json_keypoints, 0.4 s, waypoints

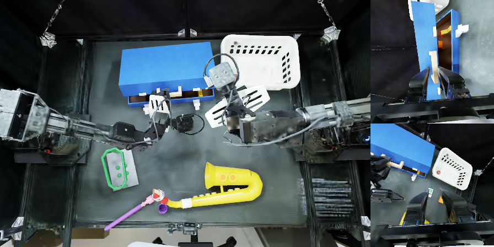R 74 -120 260, 60 -1 -80, 37 -88 29, 28. L 132 69 134, 82 -26 -51, -53 -1 -85, 17. Camera -136 -5 860, 22 2 -98, -1 -100 -2
{"right": {"points": [2.8, -119.0, 356.4, 65.5, -99.0, 253.3, 83.3, -141.2, 267.0]}, "left": {"points": [33.6, 100.5, 195.2, 122.3, 69.3, 118.3, 142.0, 69.6, 150.0]}}

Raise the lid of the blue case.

{"right": {"points": [2.8, -119.3, 356.5, 65.5, -99.1, 253.3, 83.4, -141.6, 267.1]}, "left": {"points": [112.5, 106.8, 290.3, 178.7, 71.5, 194.9, 205.5, 73.8, 219.6]}}
